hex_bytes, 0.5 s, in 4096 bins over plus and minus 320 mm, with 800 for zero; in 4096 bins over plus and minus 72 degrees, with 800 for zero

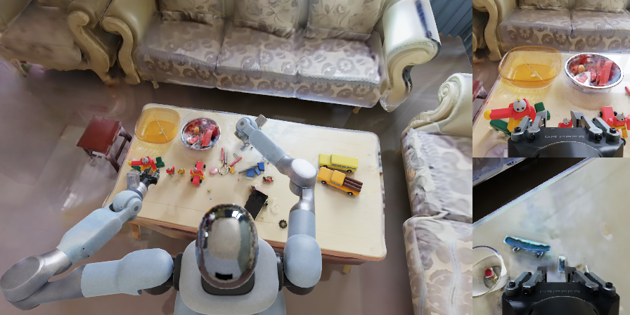R 164 1297 834, 35 88 33, 67 1 -74, 26. L -359 1155 586, 7 61 79, 100 0 -9, 38. Camera 1373, 1 87 49, 100 -1 0

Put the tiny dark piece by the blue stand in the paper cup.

80282B83F7E17FF83BBC7800800800800800800A09
